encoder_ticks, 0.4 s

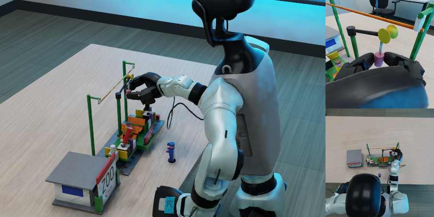R joints -31 4 -12 -2 -21 42 -15, 384 -127 140, 68 68 -28, 71 -70 2, 15, tips -10 70 125, -9 92 122, -47 42 56. L joints 39 76 -27 -9 -4 -32 39, 62 184 60, -6 -82 -57, 100 -7 0, 30, tips 11 60 126, 12 98 130, 46 40 54. Camera -291 1056 861, 37 -79 -50, -91 -42 0
1695,2096,1909,2021,1815,2521,1876,15,-10,70,125,-9,92,122,-47,42,56,2494,2910,1742,1949,2006,1682,2490,30,11,60,126,12,98,130,46,40,54

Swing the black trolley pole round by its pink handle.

1681,2089,1913,2009,1807,2558,1886,0,-10,70,125,-9,93,122,-47,42,56,2494,2910,1742,1949,2006,1682,2490,36,11,61,126,12,98,130,46,40,54
